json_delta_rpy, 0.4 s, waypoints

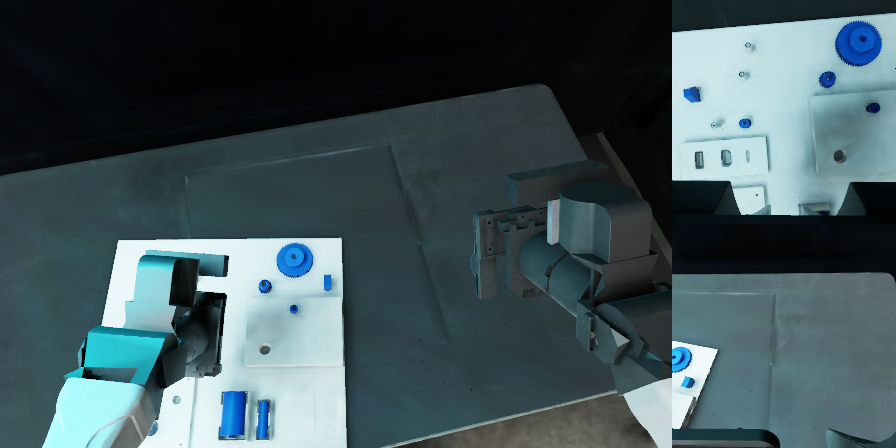R 335 -253 218, 72 0 -69, -1 -100 -1, 73. L 327 147 103, 38 -10 -92, -29 -96 -1, 25. Camera 145 9 794, 44 -11 -89, -22 -98 1

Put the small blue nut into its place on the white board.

{"right": {"position": {"x": 0.0, "y": 0.0, "z": -0.2}, "rotation": {"roll": 0.0, "pitch": 0.1, "yaw": 0.0}}, "left": {"position": {"x": 40.4, "y": -92.5, "z": -6.7}, "rotation": {"roll": 0.2, "pitch": 3.0, "yaw": -11.5}, "grip": 0.38}}
